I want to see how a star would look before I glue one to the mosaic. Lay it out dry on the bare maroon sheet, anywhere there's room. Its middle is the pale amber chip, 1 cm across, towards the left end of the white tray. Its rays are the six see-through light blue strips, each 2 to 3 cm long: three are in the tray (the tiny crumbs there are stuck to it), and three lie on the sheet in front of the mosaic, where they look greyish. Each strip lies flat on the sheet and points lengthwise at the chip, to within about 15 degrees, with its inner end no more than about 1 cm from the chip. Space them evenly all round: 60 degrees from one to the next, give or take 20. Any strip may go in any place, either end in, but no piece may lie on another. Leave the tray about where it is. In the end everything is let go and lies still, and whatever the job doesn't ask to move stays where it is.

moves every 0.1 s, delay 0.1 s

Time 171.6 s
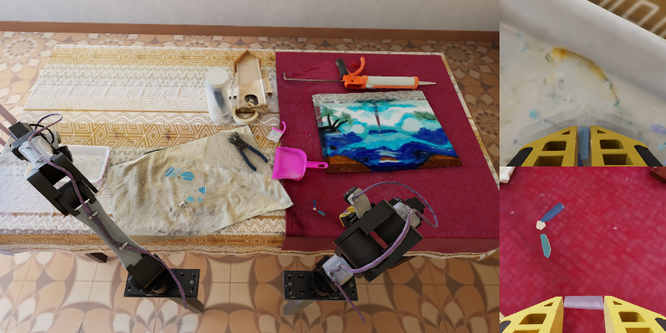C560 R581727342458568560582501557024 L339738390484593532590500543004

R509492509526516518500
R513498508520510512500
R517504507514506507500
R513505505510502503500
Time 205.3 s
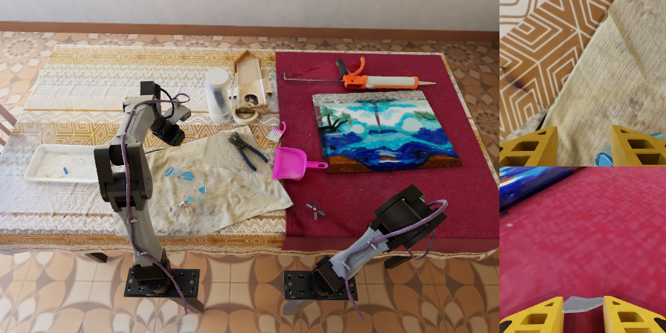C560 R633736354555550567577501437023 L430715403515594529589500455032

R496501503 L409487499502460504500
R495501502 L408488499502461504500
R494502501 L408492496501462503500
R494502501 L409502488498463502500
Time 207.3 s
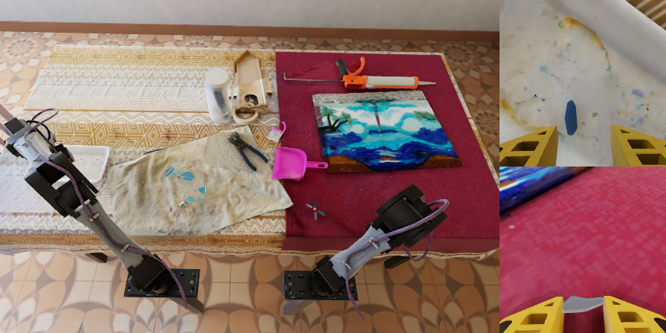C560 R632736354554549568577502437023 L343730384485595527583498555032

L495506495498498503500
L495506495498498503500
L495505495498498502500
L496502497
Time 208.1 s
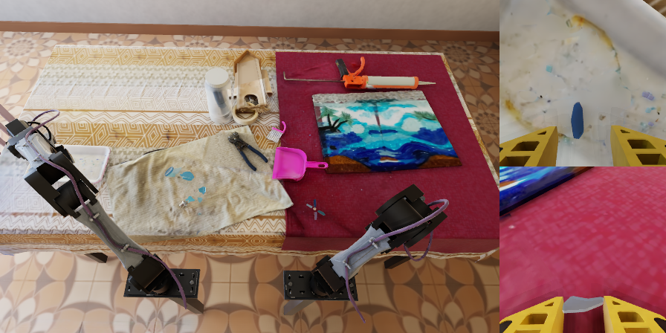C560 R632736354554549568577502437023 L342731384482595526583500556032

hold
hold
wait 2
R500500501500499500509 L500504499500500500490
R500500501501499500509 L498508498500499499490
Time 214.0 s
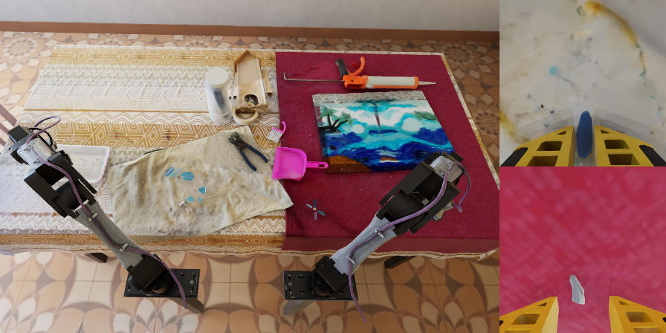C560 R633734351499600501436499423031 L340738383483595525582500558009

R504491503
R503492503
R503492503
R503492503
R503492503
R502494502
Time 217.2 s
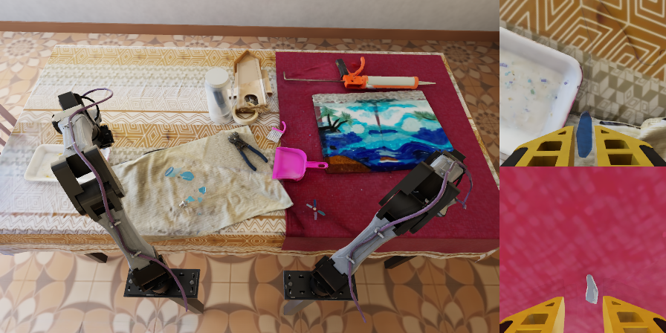C560 R635733353501600503444503417022 L389715395488595530594502533009

R492523498497499504500 L581465525512518504492
R493520497497500504500 L581464524513519504492
R494513497498500503500 L581465521513520503492
R497505500 L583466520514520502492
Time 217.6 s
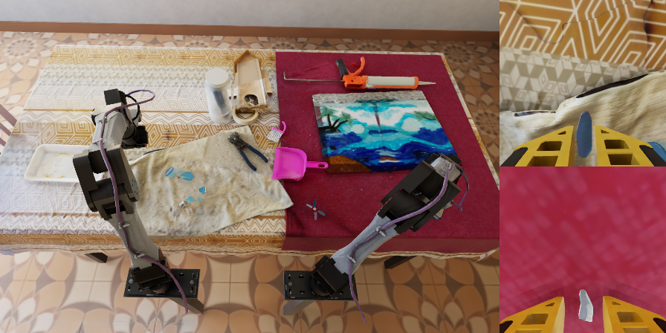C560 R634738352498600500444499417022 L420718397497596528600501508009

R498503500 L584467515514521501492
R498502500 L585468511513521500492
R498502500 L586467507513522500492
R498503500 L587468504513522499492
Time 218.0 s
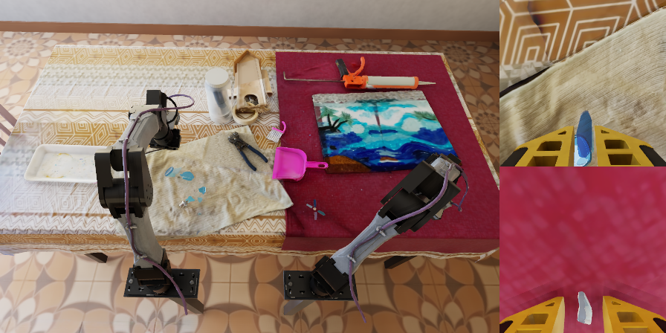C560 R634738352498600500444499417022 L444719396503597525599501487009

R498503500 L587467498513523498492
R498502500 L587466494513523497492
R498502500 L587465490513522496492
R498502500 L587465486513522495492
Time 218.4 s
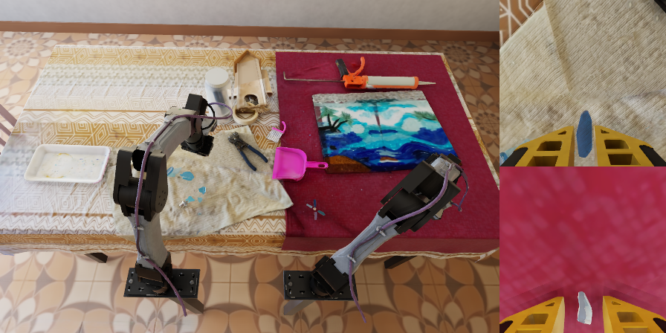C560 R634738352498600500444499417022 L474720390510597522591500459009

R498502500 L586466481512522495492
R498502500 L586467479511521494492
R498502500 L585468476510520493492
R498502500 L585470474510519493492
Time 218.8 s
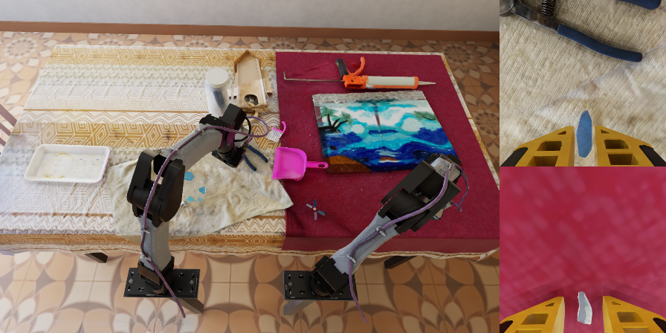C560 R634738352498600500444499417022 L499720379515597520578500437009

R498502500 L585473471509518493492
R499502500 L585478468507517493492
R499502500 L582484463506516494492
R499502500 L580486460505515494492
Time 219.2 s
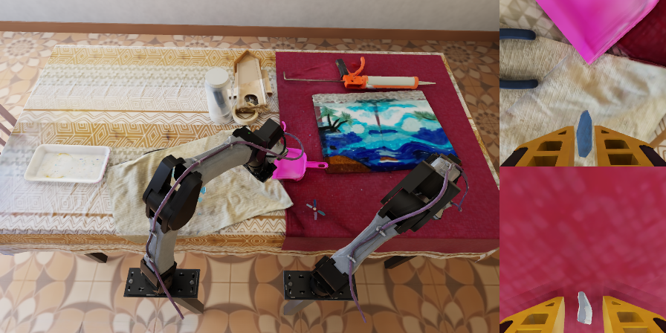C560 R634738352498600500444499417022 L521720367520597517565500424009

R499502500 L574488458505513493492
R499502500 L571489458506511493492
R499502499 L560495465506508492492
R499502500 L555500473506506491492
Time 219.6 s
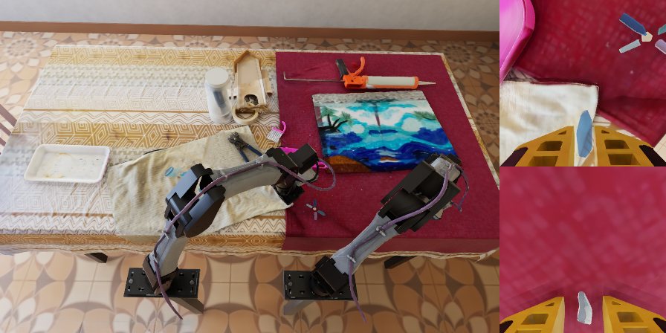C560 R634738352498600500444499417022 L539725350520597511551499414009

R499502500 L545503486506502490492
R499502500 L540504496507500489492
R498502500 L534497504507499488492
R499502500 L530493506507499488492
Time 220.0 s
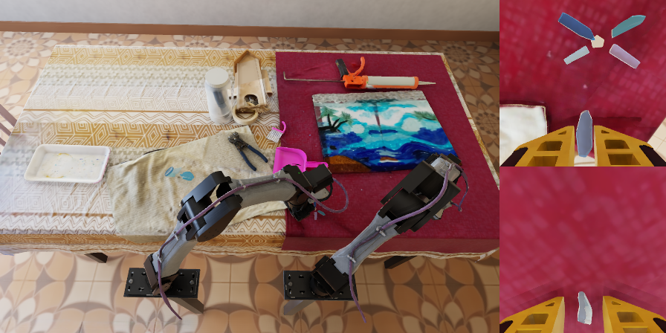C560 R634738352498600500444499417022 L545733344519598510549500413009

R499502499 L525488505507500489492
R498502500 L522486504506500490492
R498502500 L520485502505501491492
R499502500 L520484502505501492492
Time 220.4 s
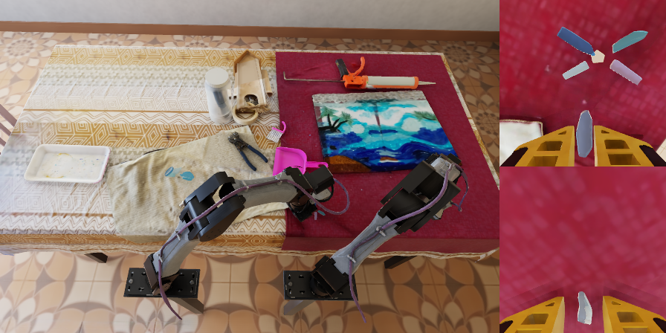C560 R634738352498600500444499417022 L546734345521597512550500413009

R499502500 L520484502505501492492
R498502500 L520484502505501492492
R498502499 L519484502505501492492
R499502500 L515485503504500493492
R499502500 L511486504503500494492
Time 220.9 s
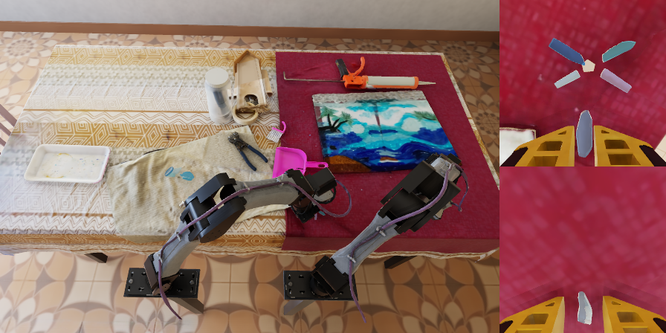C560 R634738352498600500444499417022 L549733345524596514549500413009

R499502500 L507487504502500496492
R499502500 L504488504502500497492
R499502500 L503489503501500497492
R498502500 L502490502
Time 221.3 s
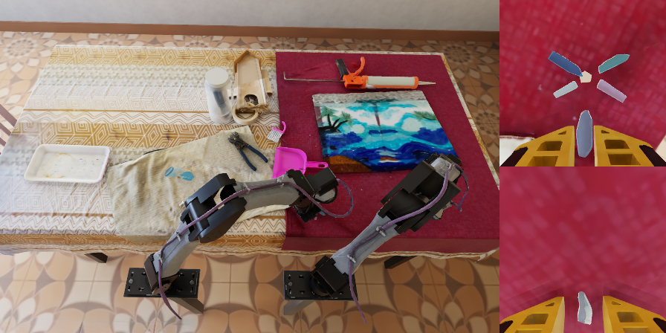C560 R634738352498600500444499417022 L551732345526595515549500413009

R499502500 L501491502
R499502500 L501491501
R498502500 L501492501
R499502499 L501493501
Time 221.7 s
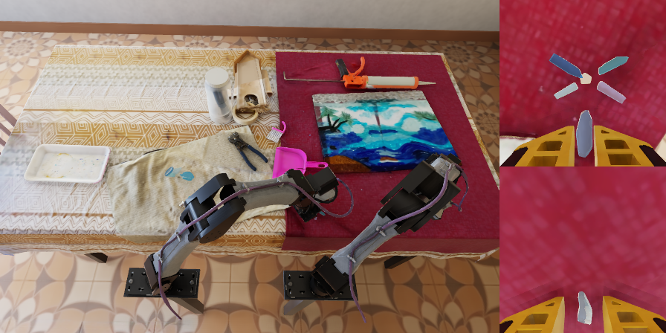C560 R634738352498600500444499417022 L551731345527595516549500413009

R499502500 L500497501
R499502500
R499502500 L500502499
R499502500 L500502499
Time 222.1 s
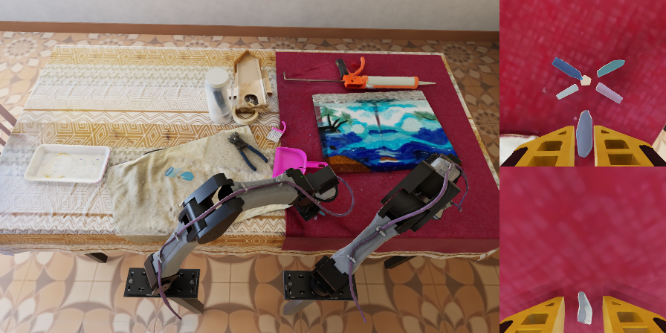C560 R634738352498600500444499417022 L551730346529594516549500413009

R499502500 L500502499
R499502499
R499502500
R498502500
R498502500
R499502500
R499502500
R499502500 L501506500500499501492
R498502500 L503511499500497501492
R498502499 L504518499499497502492
R499502499 L505525499499496503492
R498502500 L504528499498497504492
R499502500 L501533498498498505492
R498502499 L498534496498498506492
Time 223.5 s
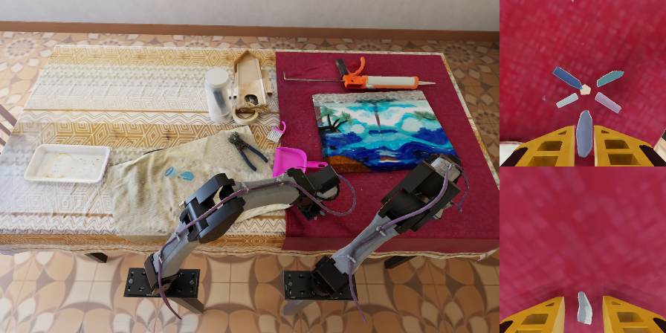C560 R634738352498600500444499417022 L553731346529594517551499414009

R499502500 L497531496498499505492
R499502500 L497528496499499505492
R499502500 L496527496498499505492
R499502500 L495527495498499506492
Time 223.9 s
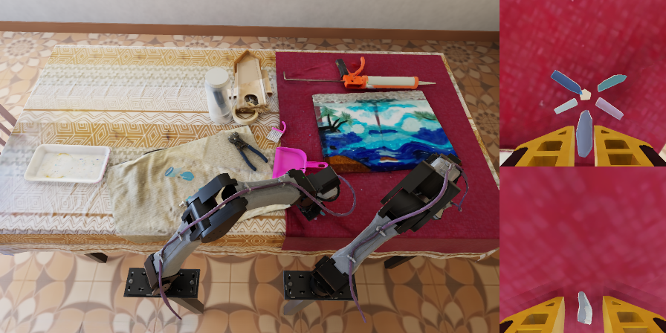C560 R634738352498600500444499417022 L554732347530594517552499414009

R499502500 L494528494498499506492
R499502500 L494528494498499506492
R499502500 L494528495498499506492
R498502500 L494525495498499506492
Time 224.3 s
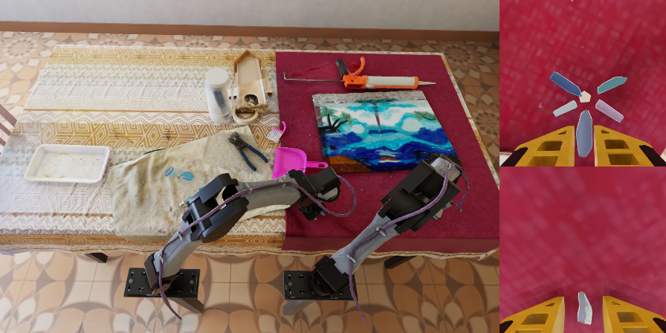C560 R634738352498600500444499417022 L554734346529594517552499415009

R498502500 L494516496499499505492
R498502499 L496506498
R499502499 L497501499
R499502500 L497501499
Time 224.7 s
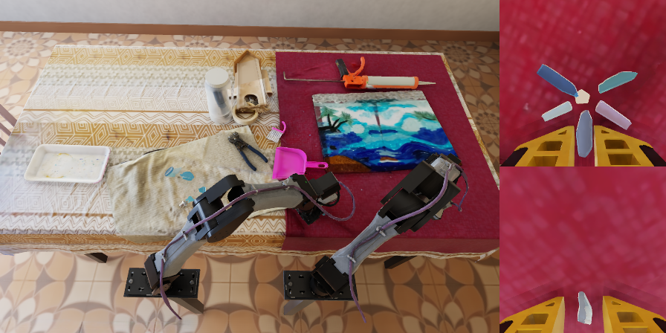C560 R634738352498600500444499417022 L553738346526595516553500415009

R499502500 L497501499
R498502500 L497500499
R498502500 L497500499
R499502500 L498500499
R499502500 L498500499
R498502499 L498500499
R499502499 L498499499
R498502500
R499502500
R499502500
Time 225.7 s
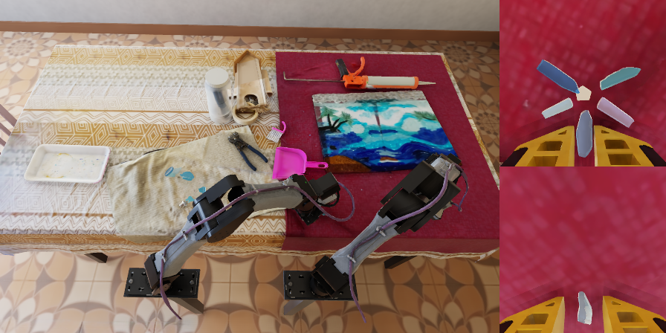C560 R634738352498600500444499417022 L553739345525596516553501415009

R499502500
R498502500
R499502500 L501499500500500499514
R500501500 L501499500500500499509
R500501500500500500478 L501498500500500499507
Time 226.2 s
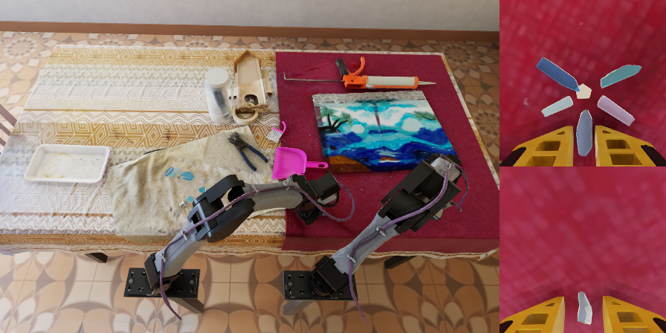C560 R634738352499600501444500417015 L552739345524596516553501415019

R500501500500500500478 L502498501
R498501498499500501493 L502498501
R498501498499500501494 L502498500
R498501498499500501494 L502498500
R499493499500500499494 L503488501501500497500
R501486501502500497494 L504478502502500495500
R502476501504500495494 L505464502503500492500
R503465502506500493494 L507450503505500489500
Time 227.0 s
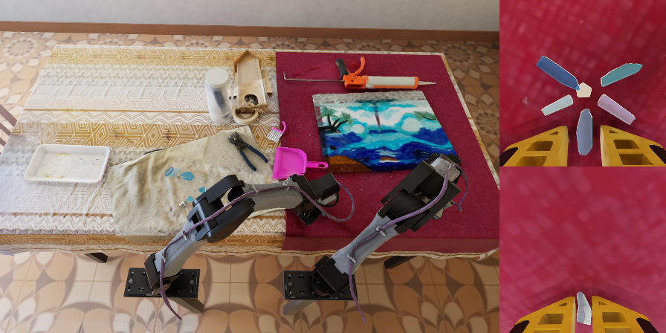C560 R634738352499600502444501417007 L552738345524596516553501415018

R503457502507500491494 L508441504506500487500
R506449505509500489494 L508440504506500486500
R491437505510495487494 L488438507506500488500
R475430504511491486494 L468435510505500490500
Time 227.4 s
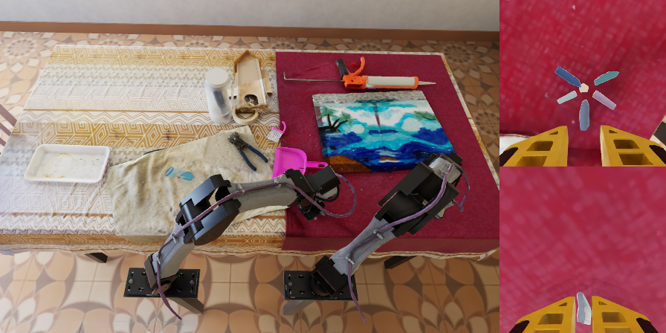C560 R632729352505600506446508416007 L551721345534592521553500415018

R452433501511480487494 L446436513504501493540
R440437500510471487494 L432438519503501496540
R433460497506463490494 L421458518500502502540
R430479496502457493494 L418479513497504508536
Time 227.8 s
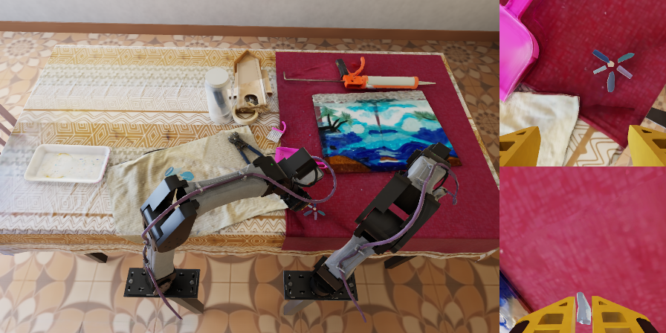C560 R614716351511598514469517407007 L533704352538589526556501417067

R427496494498455496494 L416499508493505513526
R427502494497454498494 L415509506490506516509
R432502495498458499494 L418511505490506514500
R437502495499464499494 L422510503490507512500
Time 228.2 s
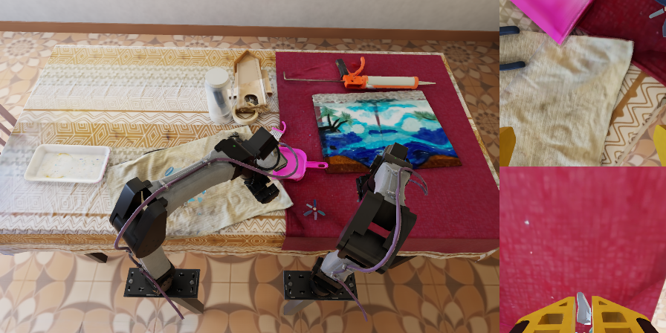C560 R588721349503599510516509402007 L505706358524595520558503418093

R447504494499473500494 L433508501491507509500
R454505494499480500494 L442506500493507507500
R468505498502489499494 L455505498494507504500
R476504502504496498494 L463504496495507502500
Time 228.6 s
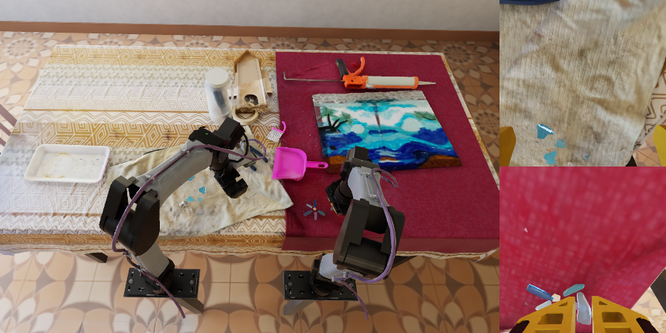C560 R570727345499600502543502410007 L484711361514598513557503418093

R488500506507501498494 L476500496497507500500
R496496509508503498494 L484498495498506499500
R501492510508504498494 L493496495499505498500
R502490510507503498494 L497495494499504498500
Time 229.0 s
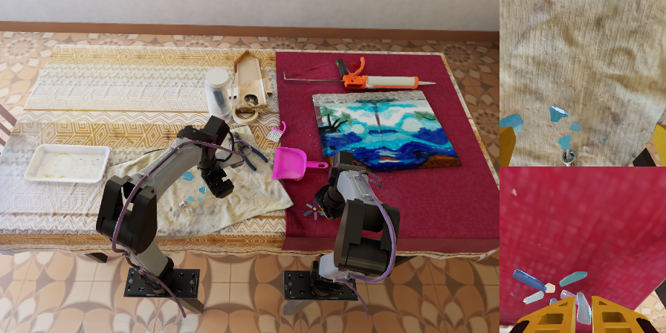C560 R566731344498600502544503410007 L477713362512599510554503416093

R502489509507503498494 L499494495499503498500
R502488507506503499494 L499494495499502498500
R502488507506503499494 L499494495499501498500
R502488506505502499494 L499494495499501498500
